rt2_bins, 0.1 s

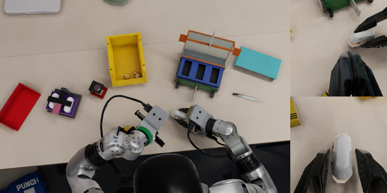R 250 -112 30, 53 70 -47, 80 -60 1, 33. L 240 -45 92, 47 -60 -65, -78 -62 0, 0. Camera 92 33 930, 26 -5 -96, -18 -98 0

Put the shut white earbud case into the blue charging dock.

0 128 128 128 128 128 128 164 128 128 128 128 128 128 255
